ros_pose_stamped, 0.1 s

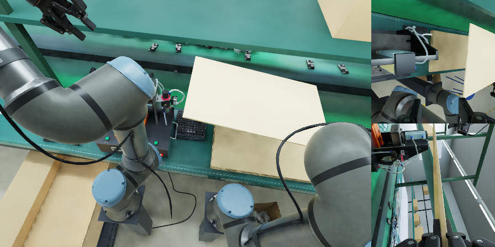R 165 -458 348, 59 80 14, -2 -15 99, 7. L 317 269 582, 1 -62 -78, 4 -78 62, 49. Camera -196 -48 930, 56 3 -83, 9 -100 3
right_pose: {position: {x: 0.1649, y: -0.4580, z: 0.3476}, orientation: {x: 0.227, y: 0.617, z: 0.724, w: 0.208}}
right_gripper: {position: 0.0070}
left_pose: {position: {x: 0.3167, y: 0.2695, z: 0.5817}, orientation: {x: 0.944, y: 0.019, z: 0.001, w: 0.331}}
left_gripper: {position: 0.0486}

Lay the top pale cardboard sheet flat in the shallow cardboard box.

right_pose: {position: {x: 0.1746, y: -0.4240, z: 0.4041}, orientation: {x: 0.222, y: 0.608, z: 0.737, w: 0.195}}
right_gripper: {position: 0.0000}
left_pose: {position: {x: 0.3195, y: 0.1957, z: 0.5827}, orientation: {x: 0.926, y: 0.006, z: -0.002, w: 0.377}}
